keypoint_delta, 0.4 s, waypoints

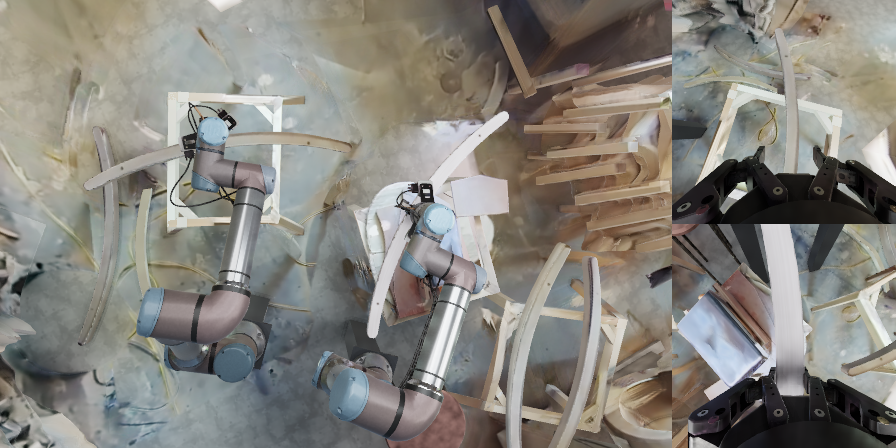R 329 1605 -98, 0 100 0, -86 0 51, 44. L -312 1685 113, -22 97 -5, -21 0 98, 77. Camera 2285, 5 100 -8, 100 -5 0

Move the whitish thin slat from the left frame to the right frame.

R647480401467499525532500471 L508558520495497506486497495
